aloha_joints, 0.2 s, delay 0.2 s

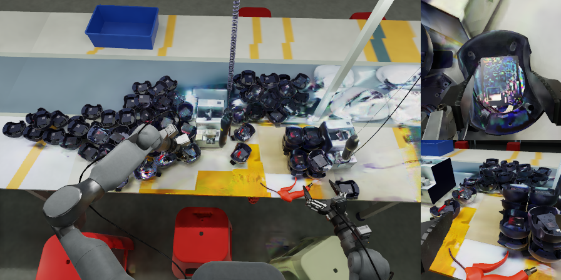R joints -99 63 72 133 40 -31 -26, 422 -331 221, 93 25 -26, 26 -97 -1, 100. L joints -17 -46 63 -72 -51 35 41, 620 153 38, 23 -43 -87, -88 -48 1, 56. Camera 64 43 1148, 49 1 -87, 3 -100 0
[-0.304, -0.798, 1.102, -1.262, -0.890, 0.617, 0.718, 0.56, -1.731, 1.108, 1.253, 2.313, 0.691, -0.533, -0.462, 1.00]

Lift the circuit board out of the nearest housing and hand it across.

[-0.303, -0.809, 1.115, -1.251, -0.895, 0.611, 0.711, 0.55, -1.731, 1.108, 1.253, 2.313, 0.691, -0.533, -0.462, 1.00]
